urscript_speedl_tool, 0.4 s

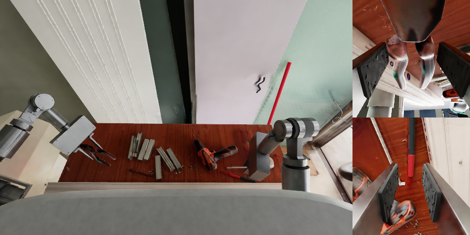R 316 735 279, -1 100 0, -28 -1 -96, 25. L -396 750 366, 44 87 -24, 46 1 89, 53. Base. Head 0 52. Camera 855, 0 79 61, 100 0 0

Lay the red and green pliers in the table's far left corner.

speedl(in_tool([0.060, -0.002, 0.075, 0.02, 0.00, 0.02]), a=5) # right
rq_move(190) # right
speedl(in_tool([0.162, -0.080, -0.018, 0.03, 0.01, 0.03]), a=5) # left
rq_move(221) # left
set_base([0.000, 0.000, 0.000])
set_head([0.00, 0.00])
